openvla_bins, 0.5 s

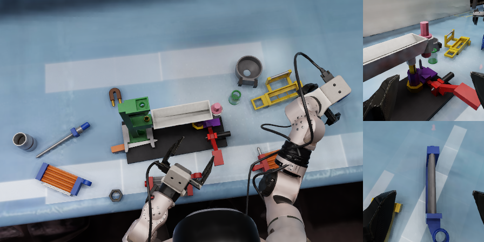R 371 -50 910, 65 -16 74, 51 82 -26, 81. L 35 72 851, 53 -76 38, 84 51 -15, 80. Camera 952, 0 -28 -96

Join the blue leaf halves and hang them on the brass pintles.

130 132 140 127 120 131 249 128 128 128 128 128 128 245
